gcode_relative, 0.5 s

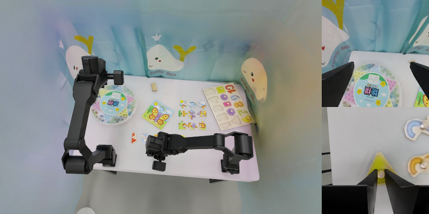R 45 63 33, 3 33 -94, 100 -10 0, 8. L 351 316 299, 78 3 -62, 2 -100 -1, 86. Camera -149 42 953, 46 1 -89, 5 -100 1

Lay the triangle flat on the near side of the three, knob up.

T1 G91 G1 X0.4 Y0.0 Z-11.4 A0.0 B0.0 C0.0 S0.0
